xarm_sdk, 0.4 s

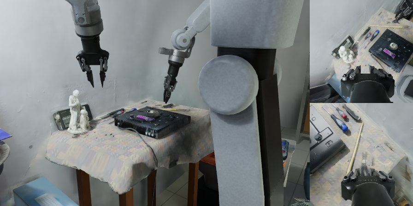R 449 -252 35, 16 19 -97, 77 -64 0, 31. L 399 182 190, 27 -32 -91, -76 -65 0, 28. Camera -238 682 352, 60 -75 -27, -78 -63 0
right.set_servo_cartesian([449.4, -252.4, 35.0, -179.9, -14.4, 50.0])
right.set_gripper_position(259)
left.set_servo_cartesian([399.0, 182.4, 189.8, 180.0, -24.8, -49.6])
left.set_gripper_position(230)

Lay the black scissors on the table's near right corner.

right.set_servo_cartesian([455.6, -243.8, 28.2, -179.7, -14.5, 50.0])
right.set_gripper_position(248)
left.set_servo_cartesian([398.9, 182.3, 189.7, 180.1, -24.9, -49.7])
left.set_gripper_position(236)
